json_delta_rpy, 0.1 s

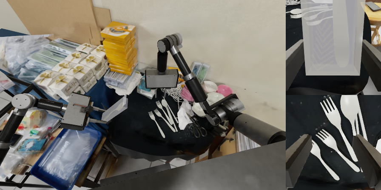R 543 -205 114, -12 -4 -99, -23 -97 7, 38. L 461 93 143, -19 -87 -46, -98 21 0, 47. Base. Head -12 57. Camera 146 -19 723, 56 -13 -82, -21 -98 0

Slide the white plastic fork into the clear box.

{"right": {"position": {"x": -4.8, "y": 7.9, "z": -9.1}, "rotation": {"roll": 0.6, "pitch": 2.9, "yaw": 3.7}}, "left": {"grip": 0.53}}
